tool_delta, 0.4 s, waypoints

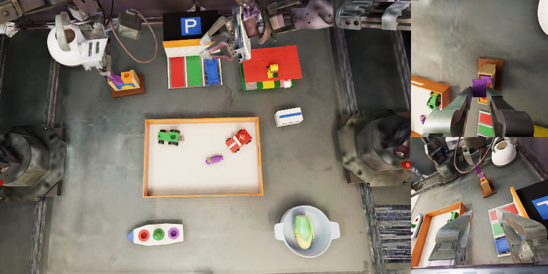R -13 561 344, -92 36 -13, 1 36 93, 40. L -261 611 317, 5 97 -25, -14 26 96, 19. Camera 725, -2 98 22, 100 2 0

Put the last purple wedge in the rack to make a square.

R500500500500500500501 L503502508500500500487
